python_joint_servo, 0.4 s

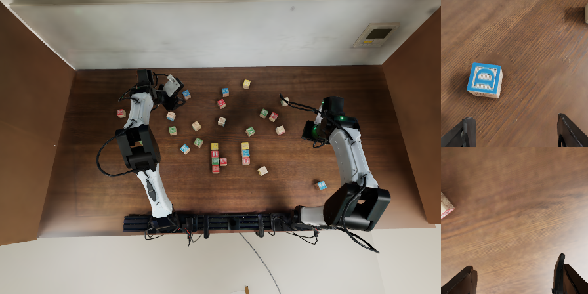R joints -10 91 71 -57 2 10, 331 -318 130, 22 -8 -97, -30 -95 1, 55. L joints 9 134 109 -42 37 53, 542 236 75, 40 -54 -74, -77 -64 5, 55. Camera 38 53 933, 30 0 -95, -1 -100 0
right.servo_j([-0.182, 1.593, 1.239, -0.986, 0.036, 0.171])
right.gripper.move(0.055)
left.servo_j([0.154, 2.346, 1.910, -0.726, 0.642, 0.930])
left.gripper.move(0.055)

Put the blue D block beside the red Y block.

left.servo_j([0.186, 2.456, 2.119, -0.840, 0.746, 1.053])
